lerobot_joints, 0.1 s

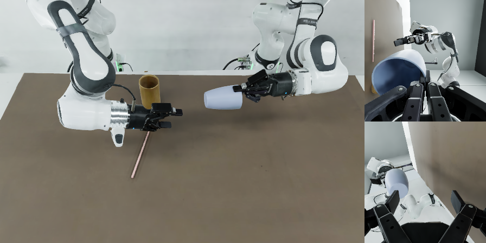R joints -32 24 51 -110 58 117 -16, 535 -46 198, -20 91 -36, -13 -39 -91, 88. L joints -28 -9 18 -139 -95 101 41, 481 142 280, 12 -99 -2, 0 -2 100, 4. Camera 1035 -52 876, -59 3 -81, 2 100 2
{"right_j1.pos": -31.6, "right_j2.pos": 24.3, "right_j3.pos": 50.6, "right_j4.pos": -110.3, "right_j5.pos": 58.2, "right_j6.pos": 116.9, "right_j7.pos": -16.1, "right_grip.pos": 100, "left_j1.pos": -28.0, "left_j2.pos": -8.9, "left_j3.pos": 17.6, "left_j4.pos": -139.2, "left_j5.pos": -94.6, "left_j6.pos": 101.3, "left_j7.pos": 41.1, "left_grip.pos": 5}

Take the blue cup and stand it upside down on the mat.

{"right_j1.pos": -37.0, "right_j2.pos": 22.3, "right_j3.pos": 57.0, "right_j4.pos": -118.0, "right_j5.pos": 74.8, "right_j6.pos": 117.2, "right_j7.pos": -33.4, "right_grip.pos": 100, "left_j1.pos": -28.0, "left_j2.pos": -8.9, "left_j3.pos": 17.6, "left_j4.pos": -139.2, "left_j5.pos": -94.6, "left_j6.pos": 101.3, "left_j7.pos": 41.1, "left_grip.pos": 0}
